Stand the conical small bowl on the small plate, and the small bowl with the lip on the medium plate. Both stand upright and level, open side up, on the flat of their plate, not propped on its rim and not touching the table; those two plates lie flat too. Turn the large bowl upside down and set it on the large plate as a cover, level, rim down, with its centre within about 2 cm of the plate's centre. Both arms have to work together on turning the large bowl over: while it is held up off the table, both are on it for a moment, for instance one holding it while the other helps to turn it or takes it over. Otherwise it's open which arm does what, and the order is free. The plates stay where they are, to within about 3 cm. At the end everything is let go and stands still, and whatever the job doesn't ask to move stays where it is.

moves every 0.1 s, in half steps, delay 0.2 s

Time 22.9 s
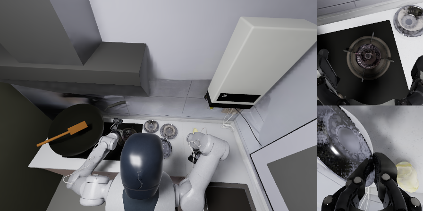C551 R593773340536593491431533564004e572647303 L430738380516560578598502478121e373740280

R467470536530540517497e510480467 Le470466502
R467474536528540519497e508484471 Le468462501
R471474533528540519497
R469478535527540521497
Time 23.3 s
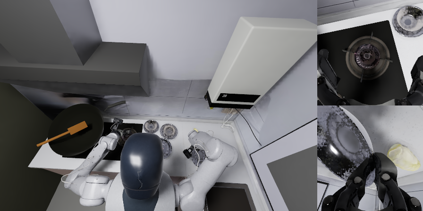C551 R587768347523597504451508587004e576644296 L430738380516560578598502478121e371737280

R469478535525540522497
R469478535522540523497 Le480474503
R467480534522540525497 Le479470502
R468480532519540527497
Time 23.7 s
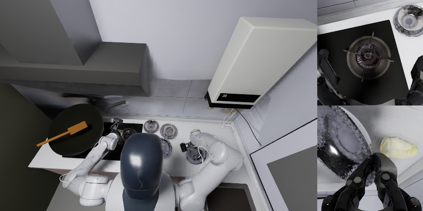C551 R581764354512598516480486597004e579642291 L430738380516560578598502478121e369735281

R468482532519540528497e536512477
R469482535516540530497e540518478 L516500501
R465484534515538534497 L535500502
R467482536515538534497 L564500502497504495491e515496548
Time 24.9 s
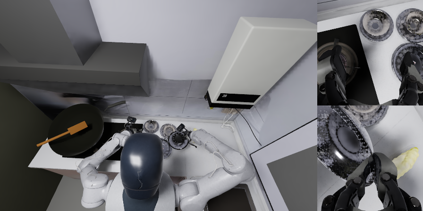C551 R562754374475584549572482567004e596653284 L463738380533562571594486469085e383738301

R460488538502530544497 L594500507492510485485
R458488544502530544497 L596502507492510485479
R456490543499528546497 L594504507491508487486
R459492542496524541497 L585508508493506490485
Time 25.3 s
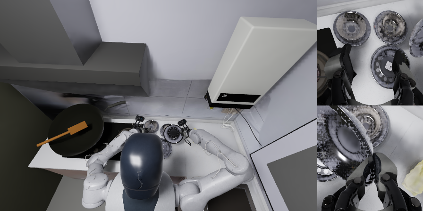C551 R555752382463573557587506548004e601661285 L483737381545562564589474463060e395740309

R463494539496520534497 L578510510495506490491
R471496529499512525497 L552514513495502494495
R477498520499508516497 L533516514
R488498511500504508497 L512510510
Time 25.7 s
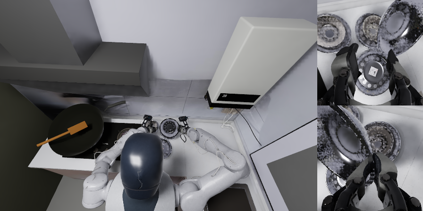C551 R548751390455563563589530533004e602667289 L499738383553561559585465460043e407742313

R492498506 L503506505
R495496503 L497502503
R496496501 L495502503
R496496501 L495502503
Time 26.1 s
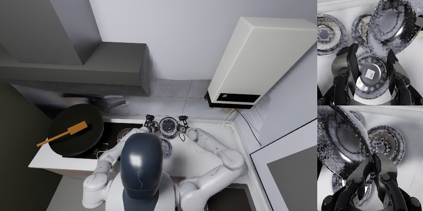C551 R546751392454561564589535531004e602669291 L503740384553562558585465460042e410742314

R496496501 L495502503
R496496501 L498502501
R498496501
hold
hold
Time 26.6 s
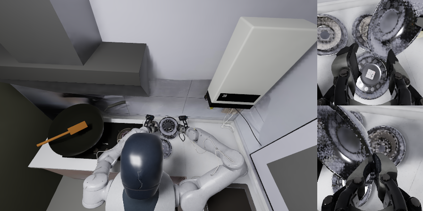C551 R546751392454561564588535531004e602669291 L502740384553562559585465461042e410742314

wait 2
L507512510
L517522520
L528534527
L531540528500502500500
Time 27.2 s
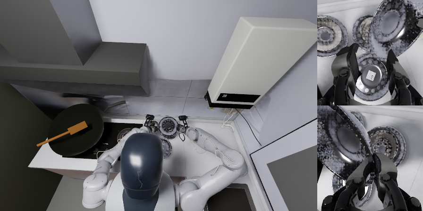C551 R546750392453561564588535531004e602669291 L503741386552561559585465461042e411742314

L528538527
L523534521
L518522516e525510493
L514516510e521508494
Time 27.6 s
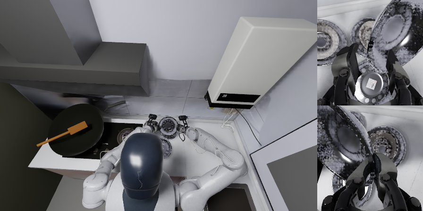C551 R546750392453561564588535531004e602669291 L508747392553561559585465460042e415743314

L507508504499500498460
L501504502501500498460
L500502500500500500470
L502502499498500499490
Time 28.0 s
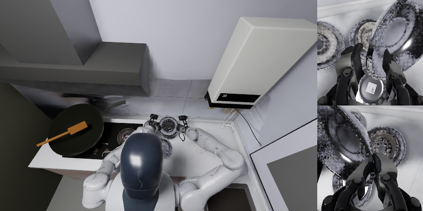C551 R546750392453561564588535531004e602669291 L510750394553561559585465460020e419744313

L506500495
L506500495
L505500497
L505500497
L505500497
L503498497
L503498497
L503498497
L503498497
L503498497
L503500497
R498500499508500500497 L502498501511502499497
R498498501519500499497 L499496502519502499497
R498500499532500499497 L500498500532502499497
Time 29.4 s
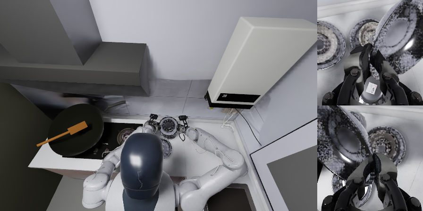C551 R546750392454560565589534531004e603669291 L510750394553560560585465460004e418745312

R500500500540500499497 L502498501542500498497
R500504494542500500497 L501502496546500499497
R500504494546500499497 L501502496548502499497
R499504496546500499497 L501502496548502499497
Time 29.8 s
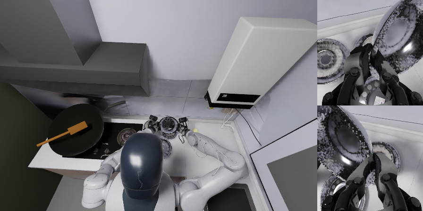C551 R546748394454542578589524539004e605673290 L510748396554542573584475452004e415749307

R500506494546500499497 L502504494548500499497
R499504496544500498497 L502504494546500499497
R497506495542500498497 L499506496544500498497
R497506497534498497497e493546523 L499506496535500500497
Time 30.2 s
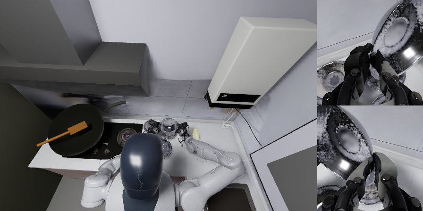C551 R546746394455512588589508545004e606681292 L510746396554512583584493446004e412753299

R497508497524498497497e495538517 L499508496525500501497
R499506498513500498497 L501506498512502501539
R498506499 L501506498504500501539
L498502499502500501530
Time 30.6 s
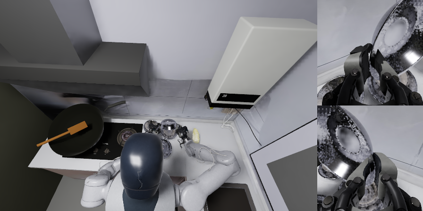C551 R546746394454493589589496545004e605689297 L510745395554493584584504446008e411755296

L498504501501500502510
L496504501
L495504503
hold
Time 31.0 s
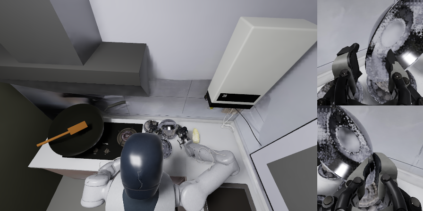C551 R545746394454492589589496545004e604690297 L511746395555492583584505445041e411755296

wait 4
L488502484
L479502467
R492496491505496497497 L449506446
R484490485510492493497 L426506432
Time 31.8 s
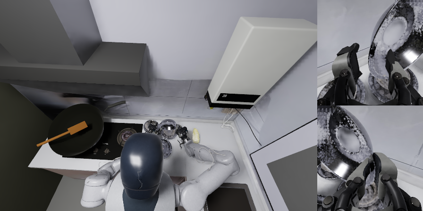C551 R545746394455492589589495545004e604690297 L509746394555492583584506446041e408755294

R471490473519488485497 L392502450
R462486466529482479497 L374494469
R455492460535478475497 L362488487
R457496460538478471497 L363488491
